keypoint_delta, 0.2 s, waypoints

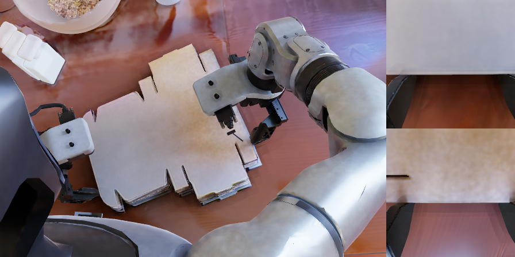R -90 707 266, -38 91 -16, -33 2 94, 81. L -330 706 198, 38 92 11, 32 -2 -95, 81. Camera 721, -22 92 33, 97 23 0

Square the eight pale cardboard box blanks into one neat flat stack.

R502496501503502497502502507 L498498501498502497494501505
